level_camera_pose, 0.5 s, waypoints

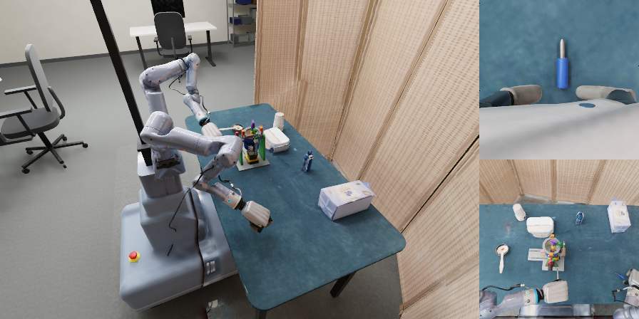R 74 835 554, 6 97 25, 96 1 -27, 38, tips -9 106 114, -24 138 134, -28 82 82, -48 88 81, -64 89 70. L -133 715 916, 18 98 3, 35 -3 -93, 13, tips -17 110 100, -2 124 133, 8 89 66, 27 85 67, 45 85 61. Camera 873, -1 65 76, 100 1 0
R519709389506597525596501473038t500500500i500500500m500500500r500500500l500500500 L467679479518598503535497407013t500500500i500500500m500500500r500500500l500500500

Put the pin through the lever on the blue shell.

R519709389506597525596501473034 L479674478523597508530500405000
